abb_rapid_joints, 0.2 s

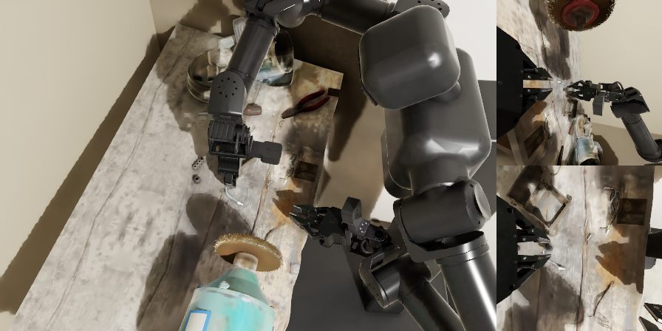R joints -92 -22 117 -92 6 -16 62, 413 -30 37, 0 1 -100, 7 100 1, 25. L joints 44 53 -37 -139 10 -5 34, 236 81 78, 89 -41 -21, -42 -91 -1, 16. Camera 309 636 1149, 5 -54 -84, -100 -8 0
T_ROB_R: MoveAbsJ [-92.1,-21.9,117.2,-91.7,5.9,-16.5,61.9], vmax, fine, tool0;
T_ROB_R: g_MoveTo 25.5;
T_ROB_L: MoveAbsJ [43.8,52.6,-37.1,-138.8,9.6,-4.6,34.4], vmax, fine, tool0;
T_ROB_L: g_MoveTo 16.1;

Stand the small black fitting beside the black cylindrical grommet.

T_ROB_R: MoveAbsJ [-91.5,-21.7,117.6,-91.5,6.5,-16.5,61.4], vmax, fine, tool0;
T_ROB_R: g_MoveTo 23.7;
T_ROB_L: g_MoveTo 16.4;
